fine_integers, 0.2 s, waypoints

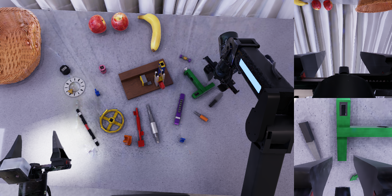R 472 -275 29, 1 0 -100, 86 51 1, 37. L 243 271 248, 100 9 -2, -9 100 0, 84. Camera 156 -5 766, 34 -1 -94, -3 -100 0
47211,-27545,2889,15451,27240,33,3722,24263,27120,24806,-726,15901,728,8380

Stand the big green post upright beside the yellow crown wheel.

47301,-27539,1868,15390,27179,40,3556,24262,27119,24812,-725,15898,727,8380
